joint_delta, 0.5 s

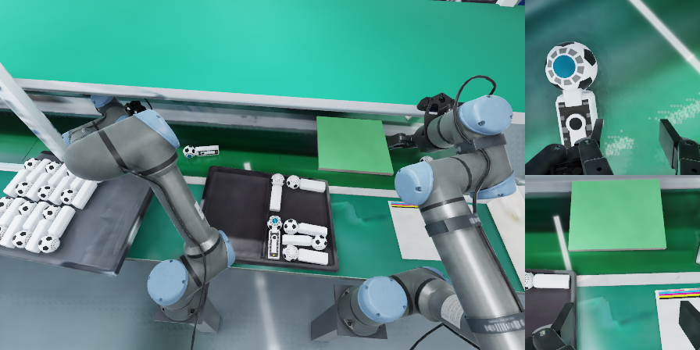R joints -72 -55 -111 -76 82 15, 382 -363 418, 48 1 -88, -1 -100 -1, 87. L joints -48 -122 -89 -53 77 68, 638 623 76, 23 -10 -97, -46 -89 -1, 50. Camera -181 36 1039, 57 2 -82, 7 -100 2

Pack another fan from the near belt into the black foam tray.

R500500500500500500501 L549482527486525487499
